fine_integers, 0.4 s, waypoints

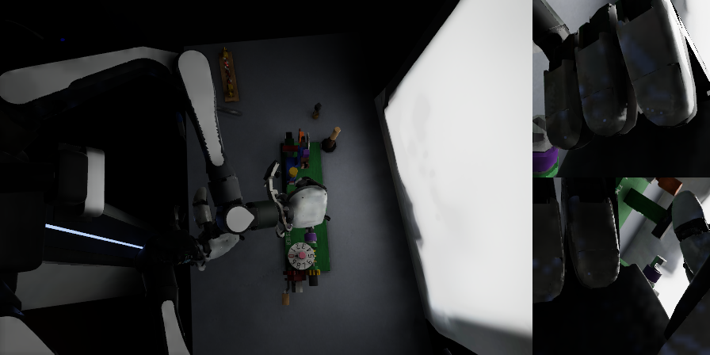R 252 55 77, 35 93 -13, -58 33 74, 89, tips 27 131 70, 31 13 79, 22 72 5, 35 72 -11, 50 70 -24. L 456 44 95, 0 0 -100, 100 -9 0, 42, tips 35 -105 74, 37 -37 75, 19 -71 12, 34 -70 -2, 41 -78 -26. Camera 358 -130 866, 3 29 -96, 99 -11 0
25163,5474,7699,-3495,19275,14693,8943,2716,13143,6979,3140,1343,7883,2191,7215,464,3498,7226,-1072,5050,6968,-2374,45605,4393,9525,23192,21179,7,4236,3539,-10511,7370,3690,-3700,7518,1937,-7058,1190,3431,-7012,-227,4105,-7800,-2628

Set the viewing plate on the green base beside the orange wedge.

25096,5690,7825,-3434,19343,14708,9428,2722,13058,7000,3144,1358,7884,2190,7215,462,3498,7226,-1073,5049,6968,-2375,46532,4209,9522,23232,21060,-31,0,3536,-10531,7372,3690,-3692,7520,1936,-7058,1189,3430,-7012,-228,4101,-7798,-2632
